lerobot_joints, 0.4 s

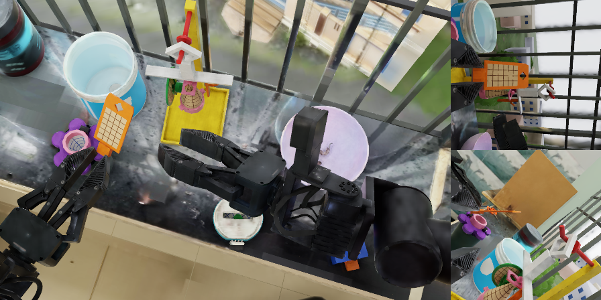R joints -15 -45 57 -122 -73 -1 -15, 399 59 202, 63 75 -23, 48 -60 -64, 51. L joints 3 68 -44 -104 45 -35 -7, 408 177 180, 70 -70 -9, -71 -71 0, 19. Camera 174 34 891, 28 -6 -96, -21 -98 0
{"right_j1.pos": -15.0, "right_j2.pos": -44.7, "right_j3.pos": 57.0, "right_j4.pos": -122.1, "right_j5.pos": -72.8, "right_j6.pos": -1.0, "right_j7.pos": -14.7, "right_grip.pos": 49, "left_j1.pos": 3.4, "left_j2.pos": 67.9, "left_j3.pos": -43.8, "left_j4.pos": -103.6, "left_j5.pos": 44.9, "left_j6.pos": -35.3, "left_j7.pos": -6.7, "left_grip.pos": 18}

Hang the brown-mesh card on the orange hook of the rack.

{"right_j1.pos": -15.0, "right_j2.pos": -44.6, "right_j3.pos": 57.0, "right_j4.pos": -122.1, "right_j5.pos": -72.8, "right_j6.pos": -1.0, "right_j7.pos": -14.7, "right_grip.pos": 50, "left_j1.pos": -0.1, "left_j2.pos": 60.4, "left_j3.pos": -44.7, "left_j4.pos": -97.4, "left_j5.pos": 44.3, "left_j6.pos": -36.3, "left_j7.pos": -13.2, "left_grip.pos": 0}
